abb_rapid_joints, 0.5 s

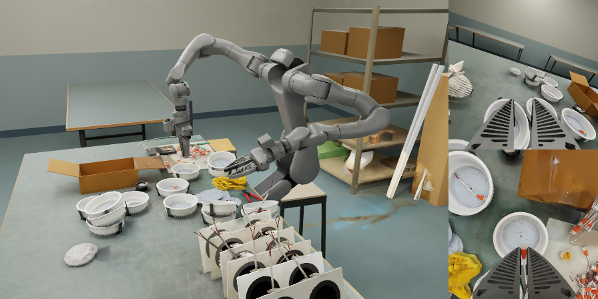R joints 53 -37 -144 -100 166 -49 -41, 427 -200 112, -6 -1 -100, 20 -98 0, 11. L joints 145 16 -17 -161 -42 12 14, 369 269 196, 94 -2 -33, 9 -95 30, 35. Camera 894 1617 823, -33 -88 -34, -94 35 0
T_ROB_R: MoveAbsJ [53.4,-36.7,-143.7,-99.7,165.8,-49.1,-40.6], vmax, fine, tool0;
T_ROB_R: g_MoveTo 11.3;
T_ROB_L: MoveAbsJ [144.8,15.8,-16.5,-161.3,-42.0,12.2,14.4], vmax, fine, tool0;
T_ROB_L: g_MoveTo 34.9;

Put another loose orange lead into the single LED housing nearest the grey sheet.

T_ROB_R: MoveAbsJ [42.8,-28.2,-137.5,-85.1,156.8,-56.3,-33.1], vmax, fine, tool0;
T_ROB_R: g_MoveTo 7.4;
T_ROB_L: g_MoveTo 35.8;
